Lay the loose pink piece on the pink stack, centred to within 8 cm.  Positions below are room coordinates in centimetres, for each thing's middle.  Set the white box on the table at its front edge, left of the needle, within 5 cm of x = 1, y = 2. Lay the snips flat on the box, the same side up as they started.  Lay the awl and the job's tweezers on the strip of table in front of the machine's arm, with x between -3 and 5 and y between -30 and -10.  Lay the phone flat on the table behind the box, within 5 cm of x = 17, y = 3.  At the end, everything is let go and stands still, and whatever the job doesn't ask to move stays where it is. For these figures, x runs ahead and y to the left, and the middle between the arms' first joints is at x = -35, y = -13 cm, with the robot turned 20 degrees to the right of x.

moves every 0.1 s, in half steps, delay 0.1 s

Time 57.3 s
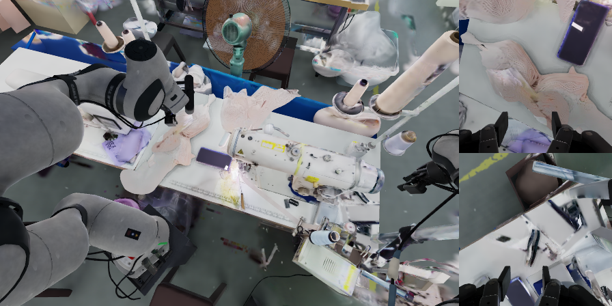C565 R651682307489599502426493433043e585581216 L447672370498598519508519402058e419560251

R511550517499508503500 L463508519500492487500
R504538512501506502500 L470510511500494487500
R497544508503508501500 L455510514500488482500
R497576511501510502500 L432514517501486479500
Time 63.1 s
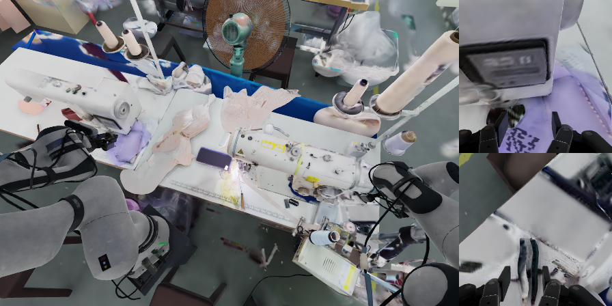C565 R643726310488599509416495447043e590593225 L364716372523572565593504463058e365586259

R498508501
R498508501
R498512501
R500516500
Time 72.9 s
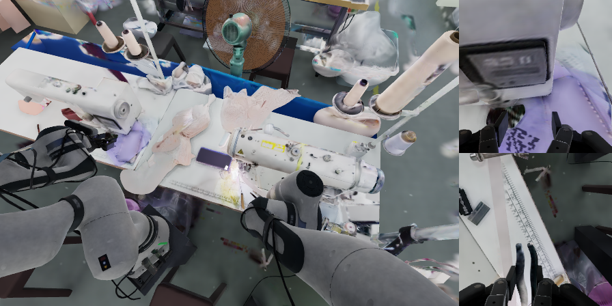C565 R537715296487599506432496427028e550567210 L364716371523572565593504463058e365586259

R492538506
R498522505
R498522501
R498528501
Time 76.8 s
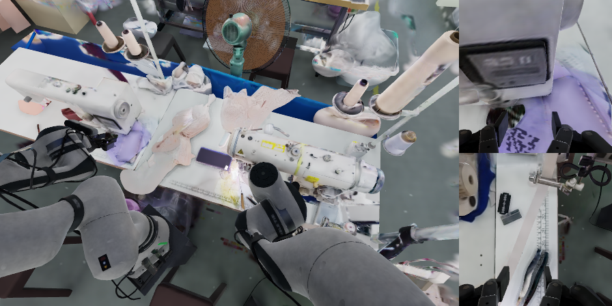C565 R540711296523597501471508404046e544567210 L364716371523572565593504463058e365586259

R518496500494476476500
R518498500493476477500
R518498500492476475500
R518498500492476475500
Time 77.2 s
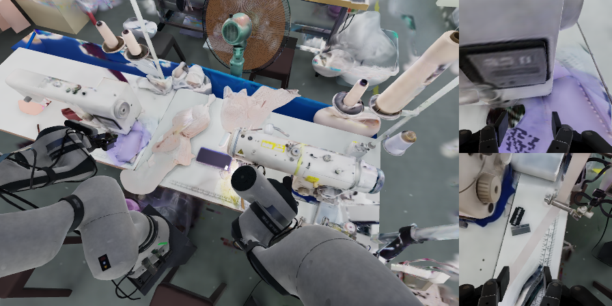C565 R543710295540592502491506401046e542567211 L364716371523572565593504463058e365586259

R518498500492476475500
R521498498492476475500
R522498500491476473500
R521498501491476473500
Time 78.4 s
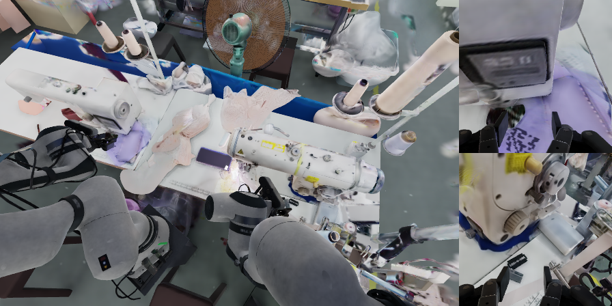C565 R558711294579559516538472412046e535574221 L364716371523572565593504463058e365586259

R523514506490492485500
R517510507493494490500
R515508503491494491500
R517512502492496493500
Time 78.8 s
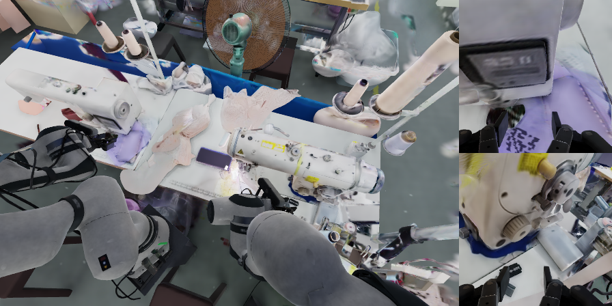C565 R563713295584551517541461417046e533577225 L364716371523572565593504463058e365586259

R514510506495498494500
R513508504495498494500
R513508503495498494500
R511508503495498494500
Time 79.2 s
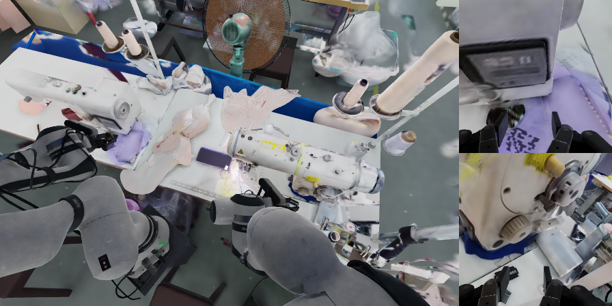C565 R566715296586548517541456420046e533580228 L364716371523572565593504463058e365586259

R511508503495498494500
R506504504
hold
hold
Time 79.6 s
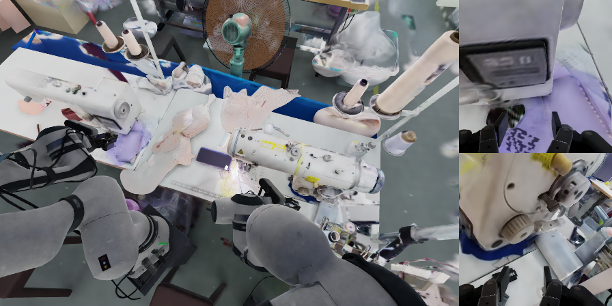C565 R567717296587546517540453422046e532582230 L364716371523572565593504463058e365586259

hold
hold
R514520509493498495460
R526540520487496489460
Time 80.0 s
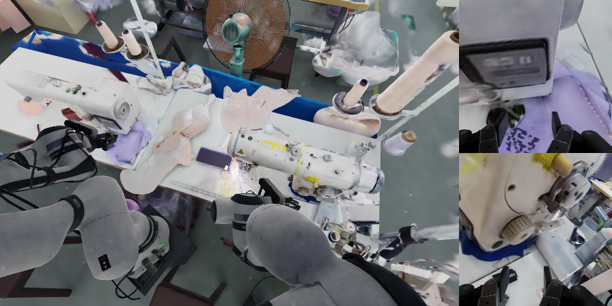C565 R568717297587546517540451422045e532583231 L364716371523572565593504463058e365586259

R539550523488496486460
R543542518489496488467
R544516502495498494476
R545506495499500498485
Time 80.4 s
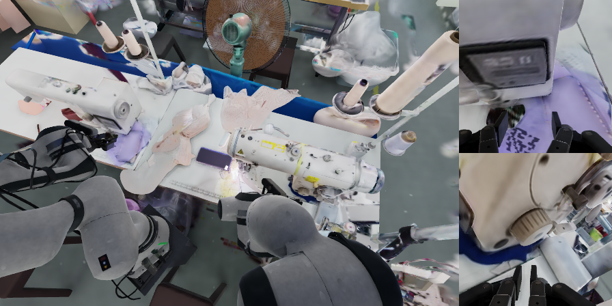C565 R576725299591539515537442428010e532591238 L364716371523572565593504463058e365586259

R545502488500502500494
R545502486
R542500485498508501500
R543500482495512503500
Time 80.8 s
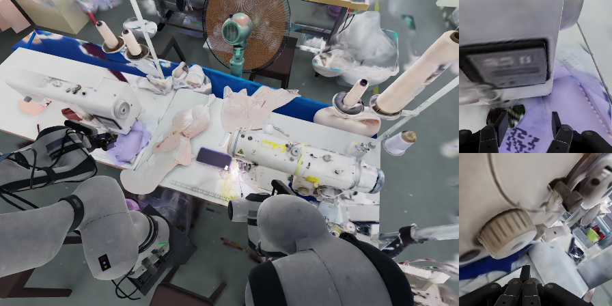C565 R585725297592538513535441427000e535591239 L364716371523572565593504463058e365586259

R541498483493508499500
R540494486493502495500
R521498489495500496500
R519498493499498494500
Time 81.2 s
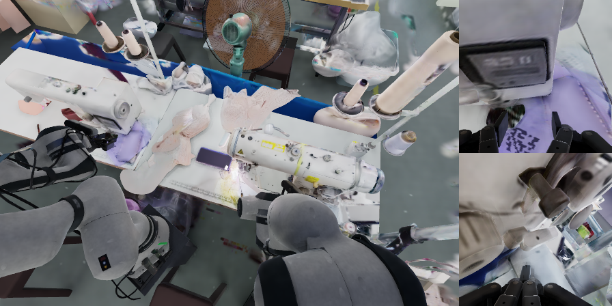C565 R594724294593537507531437429000e537590239 L364716371523572565593504463058e365586259

R524498494500496491500
R521500493501496493500
R512504501509498495500
R513502503515500494500
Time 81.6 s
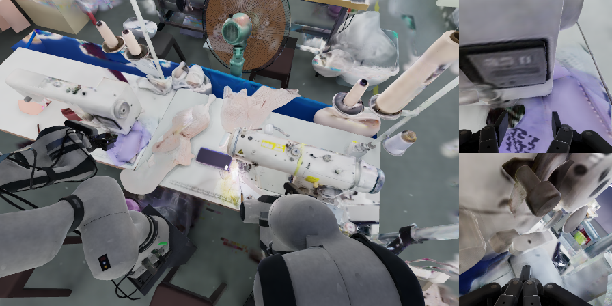C565 R597724293594532510529436429000e537591240 L364716371523572565593504463058e365586259

R513502504518500491500
R513504503516502492500
R512504501517502494500
R512504501517502494500
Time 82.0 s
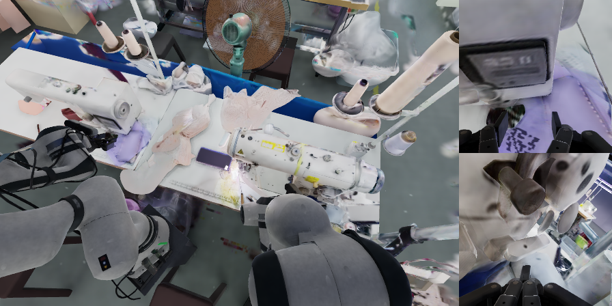C565 R599723295596526513526445421000e536594241 L364716371523572565593504463058e365586259

R512504501517502494500
R511506499516502492500
R511506499514502493500
R511506499517502494500
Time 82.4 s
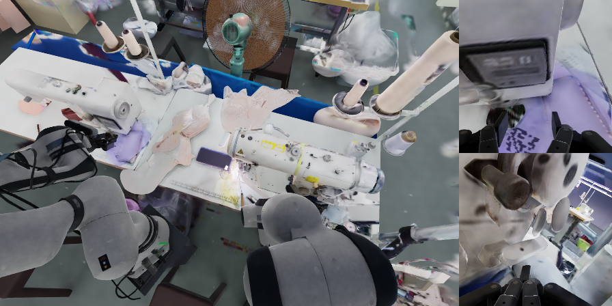C565 R601723295597519515522454414000e534597243 L364716371523572565593504463058e365586259

R512506501518502495500
R512506501517500494500
R508506498509500495500
R505506497
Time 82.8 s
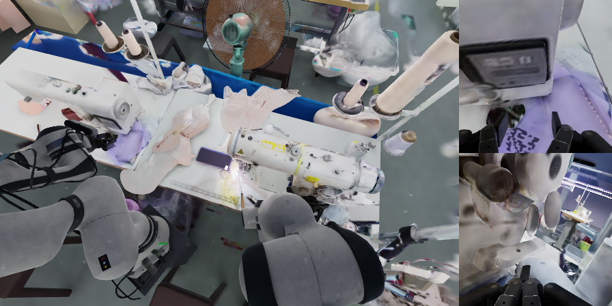C565 R602723296598512517520463409000e533600245 L364716371523572565593504463058e365586259

R505506497
R505504497
R505504497
R504504495
R504504495
R504504495
R504504495
R504504495
R504504495
R504504495
R504504495
R498504496492502506500
R489506497483500511500
R487506496481500515500
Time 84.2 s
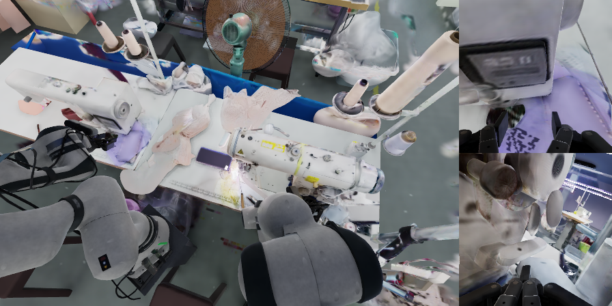C565 R602724296598515516521460411000e533600245 L364716371523572565593504463058e365586259

R487500496482498509500
R485498497480498508500
R484498495480498508500
R486498494480498510500
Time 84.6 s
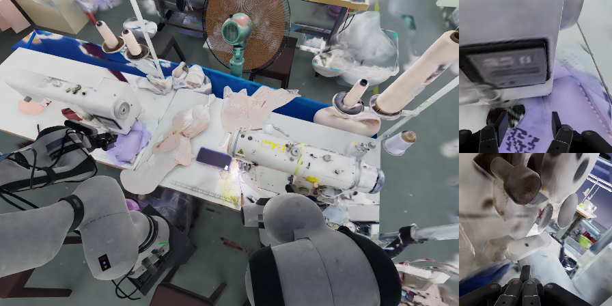C565 R600724295596525514525449418000e535596242 L364716371523572565593504463058e365586259

R486498494480498510500
R486498491478500509500
R486496489476500506500
R486498487478502505500
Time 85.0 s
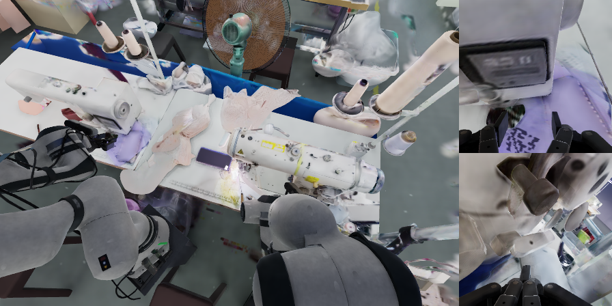C565 R597724294594533510529439427000e537592240 L364716371523572565593504463058e365586259

R486498485479502507500
R484496486477502507500
R484496486474502507500
R484498481474504507500
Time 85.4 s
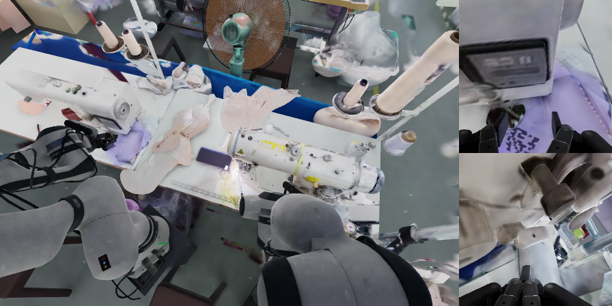C565 R595724291592539502532428438000e539590239 L364716371523572565593504463058e365586259

R482498482476504506500
R485494483476504506500
R484496481476504506500
R482496482476504506500
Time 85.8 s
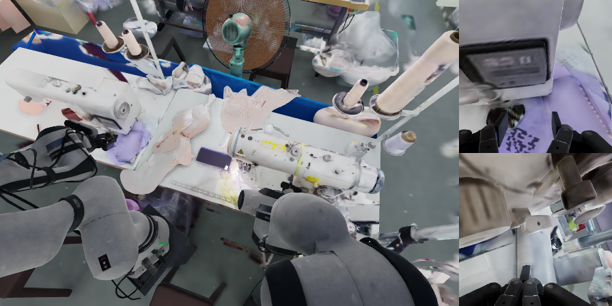C565 R592724287590543492534420451000e540589238 L364716371523572565593504463058e365586259

R481496481476506506500
R484496481475506504500
R489496483475504504500
R504500491487498500500
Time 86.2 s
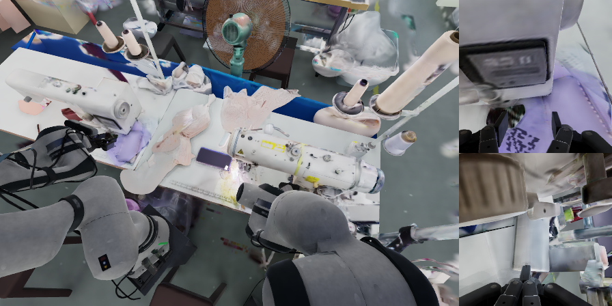C565 R589724283588544481536413465000e540589238 L364716371523572565593504463058e365586259

R518498500499492498500
R522498507509490495500
R516498510516492496500
R509498513518494495500
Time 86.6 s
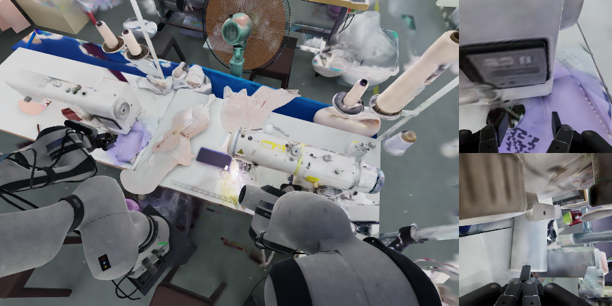C565 R592724283589543485536413466000e541589238 L364716371523572565593504463058e365586259

R506498512520494494500
R509498513519496493500
R509498513520496494500
R509500513518496495500
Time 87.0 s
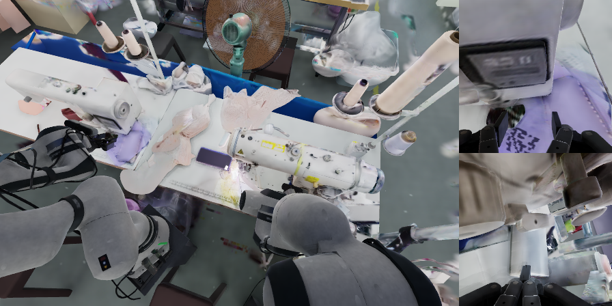C565 R594724286591541493534418454000e540588238 L364716371523572565593504463058e365586259

R506502512518496495500
R506500512520496494500
R506500515520496494500
R506500512519496493500
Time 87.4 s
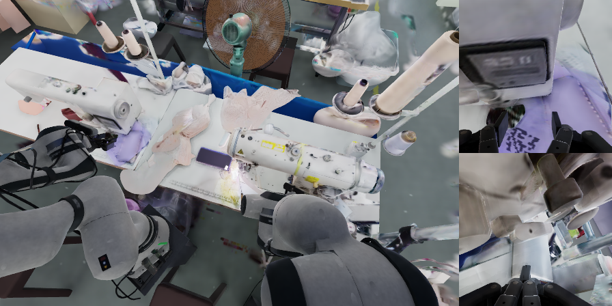C565 R596724289592538500532424444000e540589238 L364716371523572565593504463058e365586259

R506500512519496493500
R505500513520496494500
R505498513520496494500
R505498511519498493500
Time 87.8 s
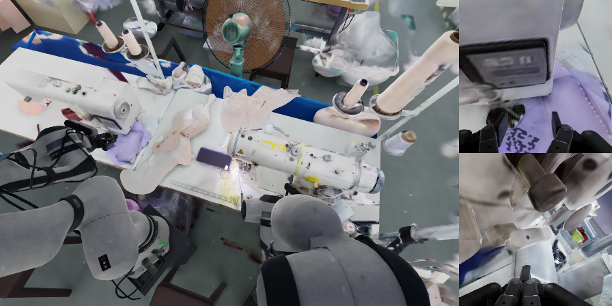C565 R598724291594534507530432434000e538591239 L364716371523572565593504463058e365586259

R503500510519500493500
R501500511519500493500
R502498512519500493500
R503498510519500493500
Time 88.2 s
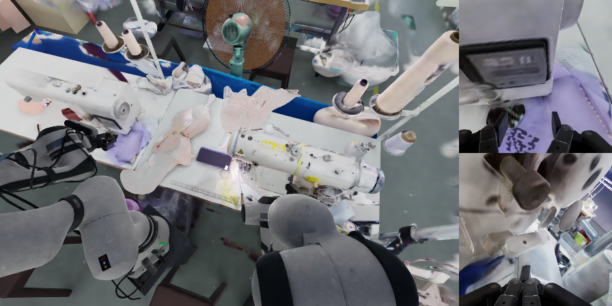C565 R599724293595529511526440424000e537593241 L364716371523572565593504463058e365586259

R501500511520498494500
R501498511520498494500
R503498510519500493500
R503498510520500492500
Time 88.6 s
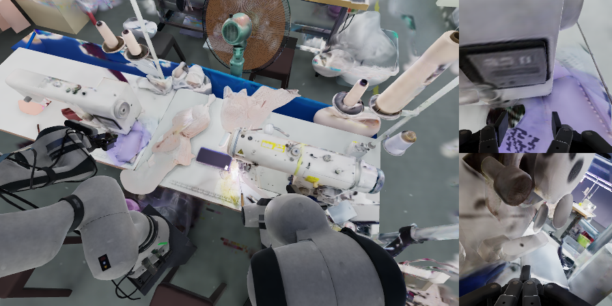C565 R601724294596523514524451416000e535596242 L364716371523572565593504463058e365586259

R502500512520498492500
R499500507512498496500
R497500504
R497498504
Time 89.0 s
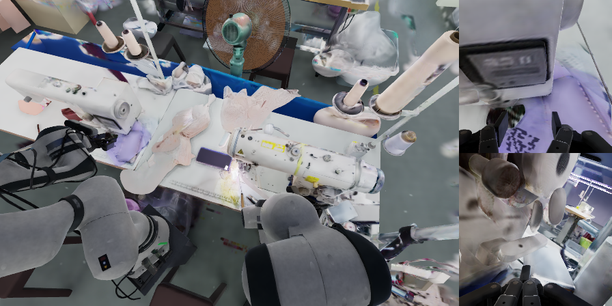C565 R601724296597518516522459411000e534599244 L364716371523572565593504463058e365586259

hold
R496498502
R496498502
R496498502
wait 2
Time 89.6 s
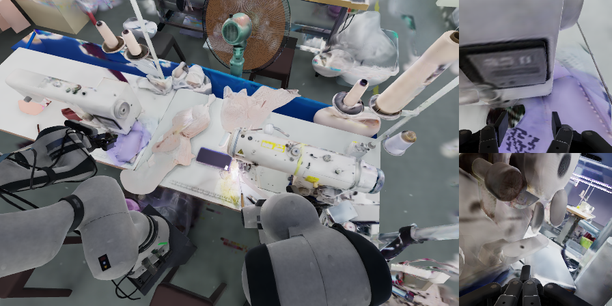C565 R601724296597518516522460411000e534598244 L364716371523572565593504463058e365586259

hold
R489500501492498506500
R479504504484498513500
R472502503483500515500
R474504502483500515500
R464506496479498515500
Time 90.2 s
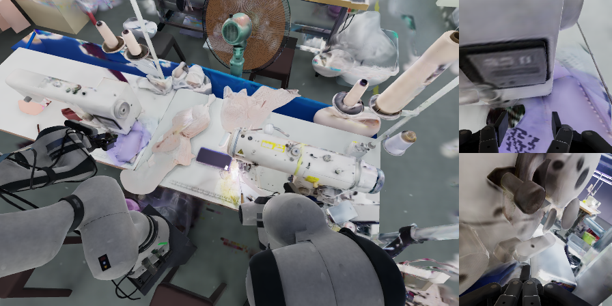C565 R596724297595528515527453416000e535594241 L364716371523572565593504463058e365586259

R458500492477496516500
R449488488474494516500
R443482486472492515500
R443474480472492515500
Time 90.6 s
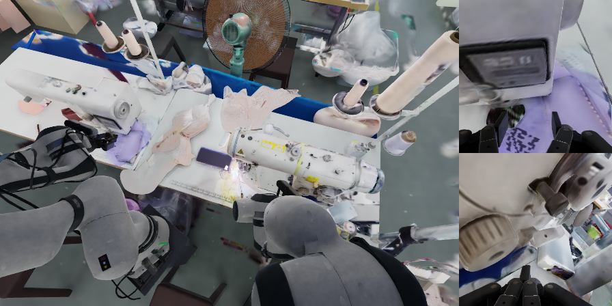C565 R586724296590541513537442428000e536588236 L364716371523572565593504463058e365586259

R443470480474492516500
R467480483483496511500
R467470479489500513500
R456460471486500521500
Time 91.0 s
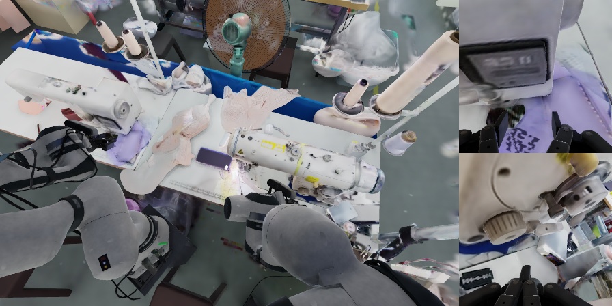C565 R576718293585551510546435440000e537579227 L364716371523572565593504463058e365586259

R450428472490506528500
R464416474493512530500
R485426483497516533500
R495432489500518534500
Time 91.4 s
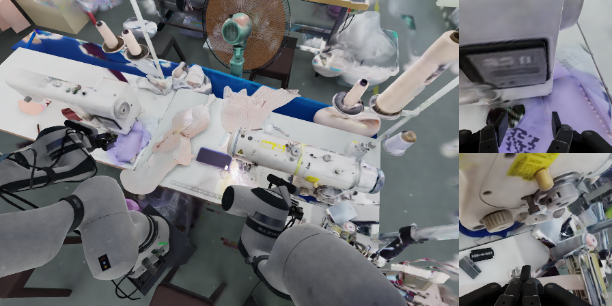C565 R568703288574567502555442440000e541568212 L364716371523572565593504463058e365586259

R516432496499520532500
R530434502496520531500
R551438507496518531500
R560442507496518531500
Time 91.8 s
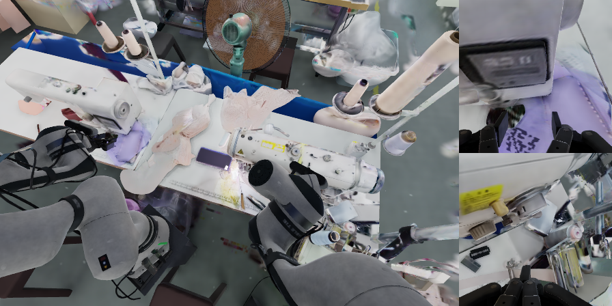C565 R572688288556583492558454432000e545562197 L364716371523572565593504463058e365586259

R575444502496518531500
R584446502496518531500
R577458501498514526500
R562470502497512520500
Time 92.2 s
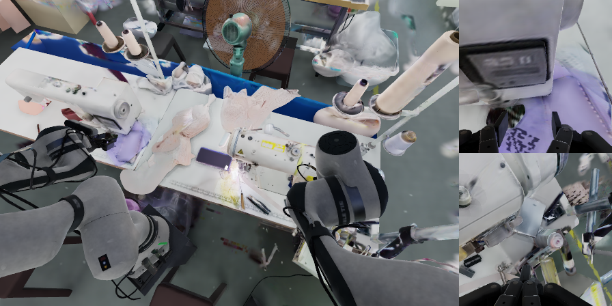C565 R589676288535593484557466425000e549561192 L364716371523572565593504463058e365586259

R553478502498510517500
R537484506499506512500
R544486502499506512500
R547488500497508513500
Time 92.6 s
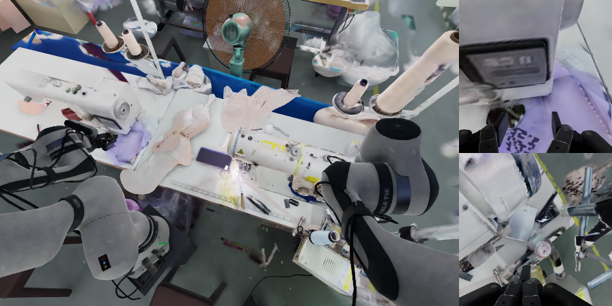C565 R600672288523595481556471422000e553561194 L364716371523572565593504463058e365586259

R572480504498510517500
R545488504499506512500
R534494505499506512500
R547494505497508513500
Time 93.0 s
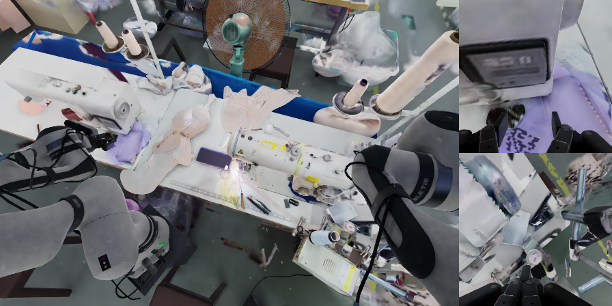C565 R610669288513597479554476419000e556563198 L364716371523572565593504463058e365586259

R567490504498508514500
R564498507498506514500
R551502507498508514500
R557504506498508514500
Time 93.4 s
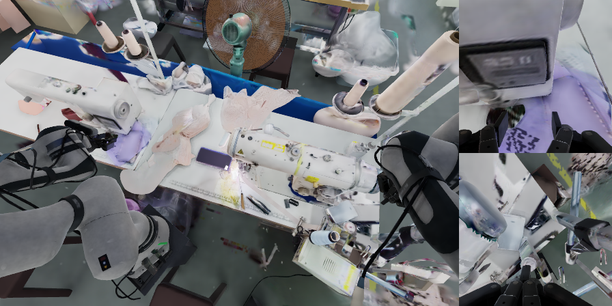C565 R622668288502598478551480417000e561566204 L364716371523572565593504463058e365586259

R546502506501504511500
R529506508502504508500
R523508506499504507500
R527510504499504507500
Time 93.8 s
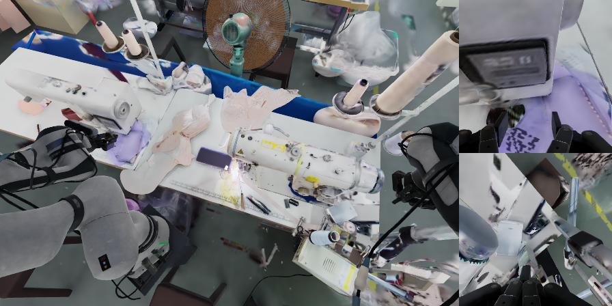C565 R631669288494597478549484415000e566569210 L364716371523572565593504463058e365586259

R523510506501504506500
R515504503
R514504502500502504500
R513506504
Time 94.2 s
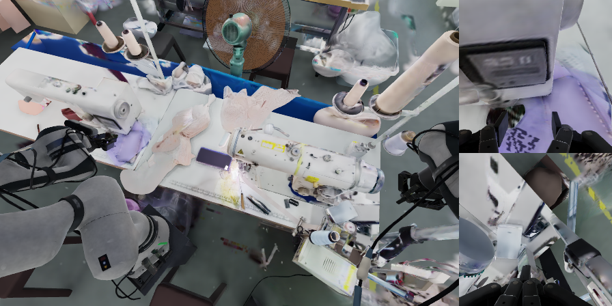C565 R635670289491597479548486414000e569572213 L364716372523572565593504463058e365586259

R515508503500502504500
R515506503
R510502502
R505500502
